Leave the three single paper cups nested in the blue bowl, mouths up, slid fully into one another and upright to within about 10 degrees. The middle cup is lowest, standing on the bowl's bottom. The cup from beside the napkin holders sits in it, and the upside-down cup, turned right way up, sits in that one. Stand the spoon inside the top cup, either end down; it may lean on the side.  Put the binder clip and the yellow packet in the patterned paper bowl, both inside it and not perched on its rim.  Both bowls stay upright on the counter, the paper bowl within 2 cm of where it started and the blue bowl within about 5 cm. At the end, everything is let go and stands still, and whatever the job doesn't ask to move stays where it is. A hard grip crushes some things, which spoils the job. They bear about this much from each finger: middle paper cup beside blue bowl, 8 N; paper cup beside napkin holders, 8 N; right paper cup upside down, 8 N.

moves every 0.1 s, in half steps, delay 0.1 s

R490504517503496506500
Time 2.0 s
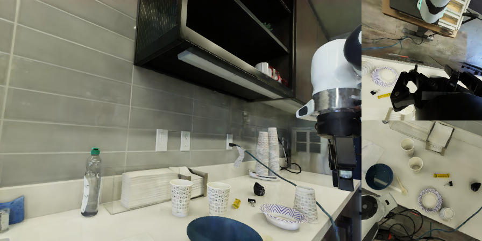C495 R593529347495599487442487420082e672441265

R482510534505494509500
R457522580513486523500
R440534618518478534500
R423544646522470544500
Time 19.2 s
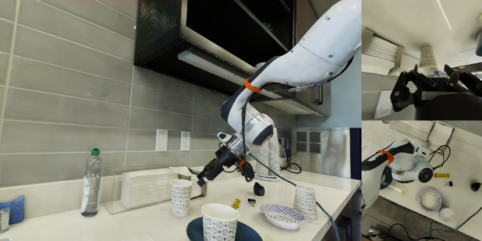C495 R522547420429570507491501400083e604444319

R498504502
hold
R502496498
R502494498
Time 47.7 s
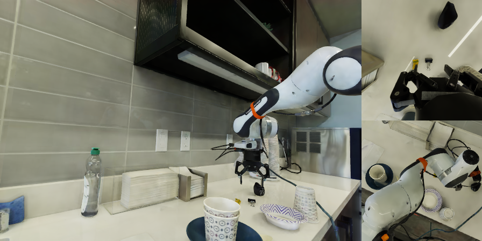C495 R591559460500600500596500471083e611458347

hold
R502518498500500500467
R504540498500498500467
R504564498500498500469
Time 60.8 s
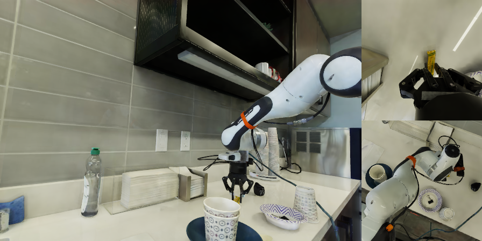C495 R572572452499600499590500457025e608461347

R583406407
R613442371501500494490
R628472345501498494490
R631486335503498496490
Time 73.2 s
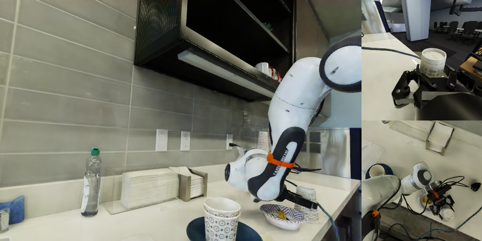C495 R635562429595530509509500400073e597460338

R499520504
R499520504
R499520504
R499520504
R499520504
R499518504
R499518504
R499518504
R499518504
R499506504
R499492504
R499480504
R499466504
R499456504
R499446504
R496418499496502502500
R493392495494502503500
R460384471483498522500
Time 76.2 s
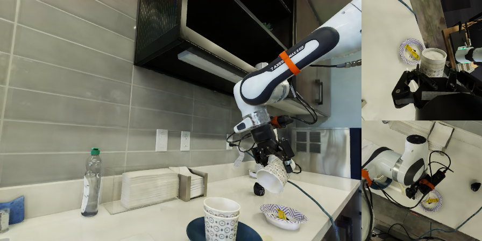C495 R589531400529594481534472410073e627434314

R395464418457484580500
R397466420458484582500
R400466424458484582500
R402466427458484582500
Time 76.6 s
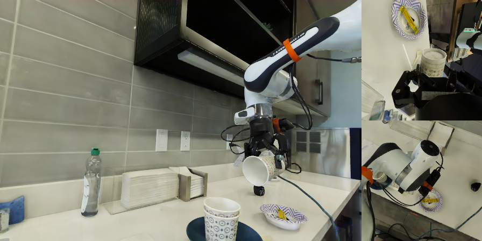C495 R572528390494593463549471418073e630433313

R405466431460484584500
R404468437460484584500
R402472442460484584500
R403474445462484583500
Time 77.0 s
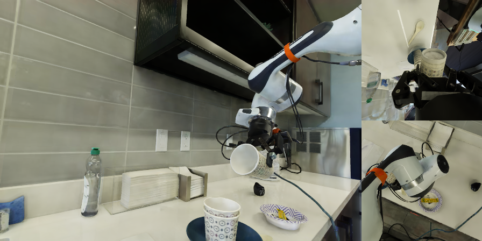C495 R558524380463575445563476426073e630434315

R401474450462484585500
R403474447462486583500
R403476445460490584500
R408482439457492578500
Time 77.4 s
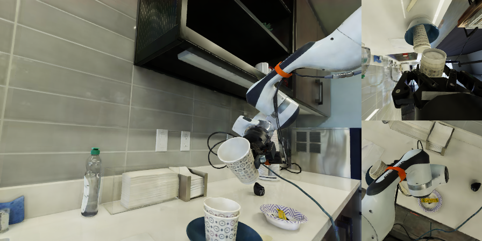C495 R546522372445548431572486433073e625437320

R413488434456496572500
R425492435457498562500
R434492438458500555500
R450488454467502546500
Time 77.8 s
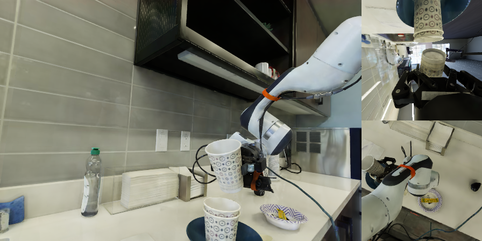C495 R532523360437509423577494437073e616443330

R464486470474502537500
R480480488487504528500
R490476501495504521500
R497472506498504518500
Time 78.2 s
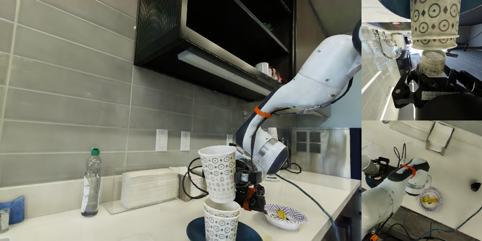C495 R526525354437491422578494438073e611448334

R499470508500504516500
R497472506500504516500
R497474504502504516500
R497480504501502512500
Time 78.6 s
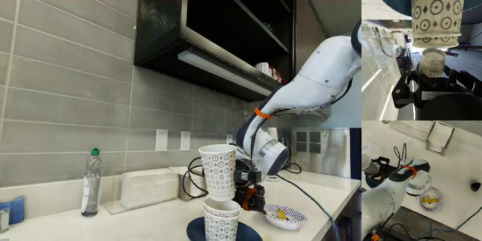C495 R526524354437489423578495437073e611448334

R498486502501502508500
R500492502
hold
hold
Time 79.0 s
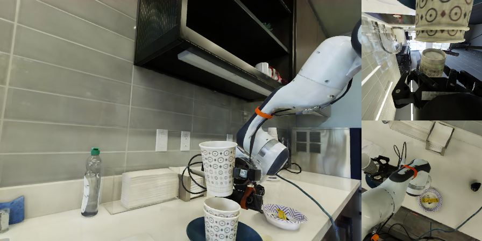C495 R526521354437486424577500436073e611448334

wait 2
R502506504
R507510507
R512526513
R516540518
R516558516
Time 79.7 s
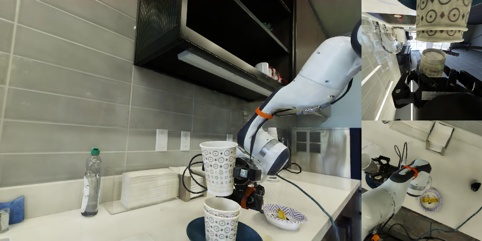C495 R526522356436486424576500435073e611449335

R511570511
R509568505500494500500
R504562501502492500500
R502548500502492500500
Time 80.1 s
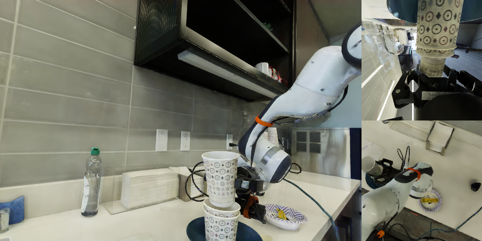C495 R528529357434485426575499434073e610451338

R502536500502492498500
R502524500502492498500
R502518500504492500500
R504514498504492500500
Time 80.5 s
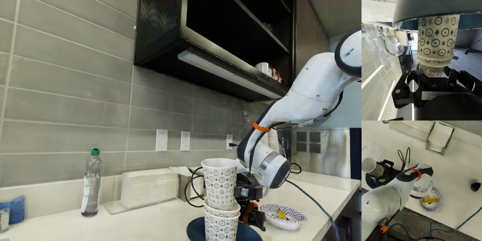C495 R528532357434485426575499434073e608454340

R504514498502492500500
R503516496502492498500
R505516495502492498500
R504514498502494498500
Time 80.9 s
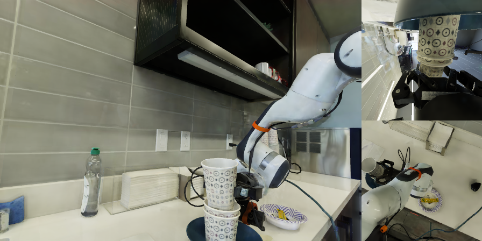C495 R528533358435485425575500434073e608454340

R502510498
R500504500
hold
hold
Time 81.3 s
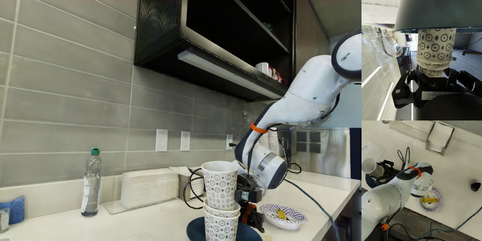C495 R528534357437486424577500436073e607455341

hold
hold
hold
R502498498500500500510
R500498498500500500510
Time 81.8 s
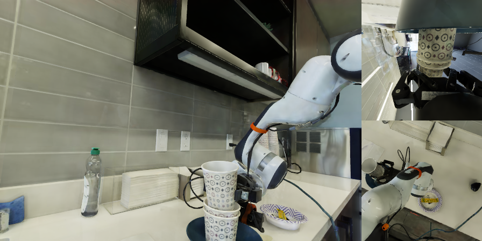C495 R528534358437486424577500436073e607455341

R500498498500500500508
hold
hold
hold
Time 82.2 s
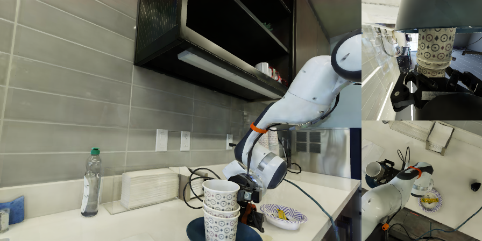C495 R528534357437486424577500436083e607455341

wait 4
R502500500509500493500
R502500500518500486500
R502502504533500474500
R503502506544502462500
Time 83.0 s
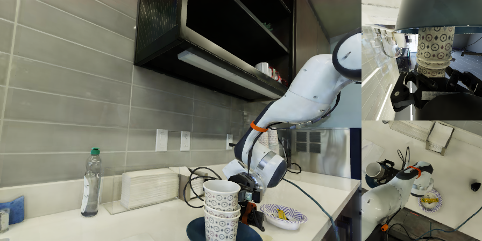C495 R529535357438490423578501437083e608454340

R503504506549504456500
R504506501551504453500
R508508501551506453500
R510512501551506453500
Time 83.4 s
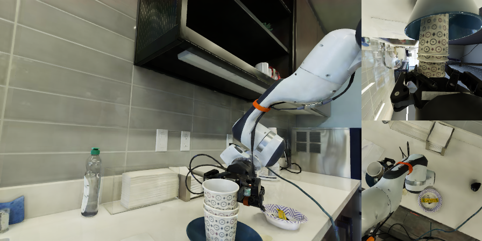C495 R529536359439517422579502439083e612447332

R512514503551508455500
R515512504549508456500
R515510504549508458500
R517508506549510458500
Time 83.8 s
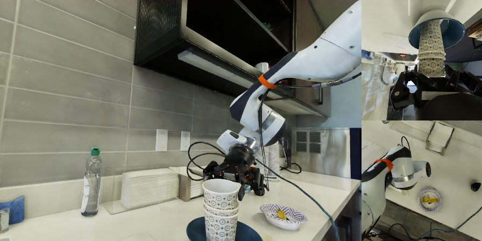C495 R530539361448553433580501440083e618439320

R517508508549510460500
R515506506549510460500
R515504506549508460500
R515502506549508460500
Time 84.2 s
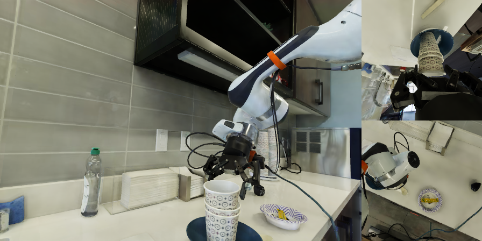C495 R532540364462578451580500439083e624434312

R515500510544508466500
R518498514539510471500
R521498520531510476500
R525498523530510480500
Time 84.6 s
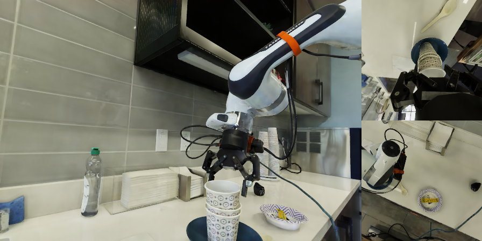C495 R535540366479593470580499440083e627433307

R521498522524510483500
R516498516521508487500
R514496514513508492500
R514494516508508497500
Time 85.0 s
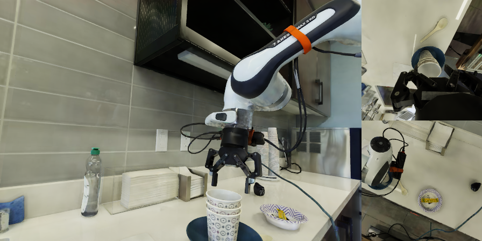C495 R539540370488598482579498439083e629432306

R530492535506516499500
R547492555504524501500
R550516558502550502500
R545542551502572502500
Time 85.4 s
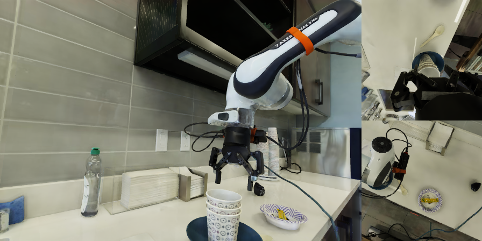C495 R543539376489598485576499435083e630432306

R535566536502588500500
R527580525502596500500
R521582522502596500500
R521582524500596502500
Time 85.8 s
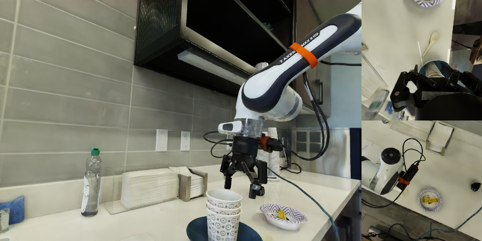C495 R549547383485599492545499411083e631432307

R517566520500578502500
R512552517500562502500
R503532510500542502500
R497518506500526502500
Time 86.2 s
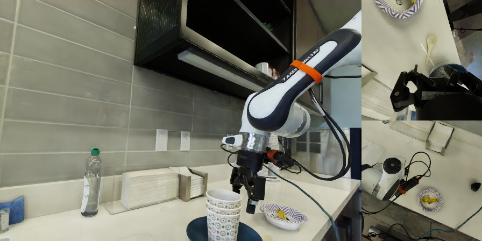C495 R552556385484599498512500401083e629432308

R497510504500516502500
R494506503500512502500
R494506503500510502500
R494506503500510502500
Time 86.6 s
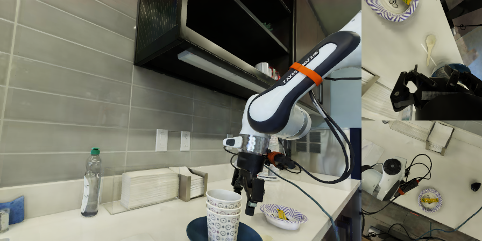C495 R552557386484599498507500400083e629433309

R496506502500508502500
R496506500
R498504498
R498502496
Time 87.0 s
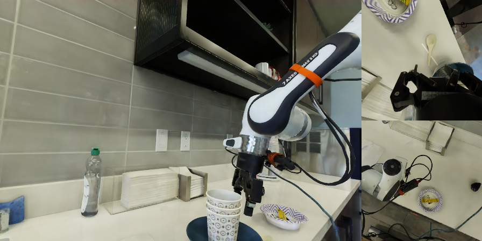C495 R552557386484599500504500400083e628433309

R496500497
R496498497
hold
hold
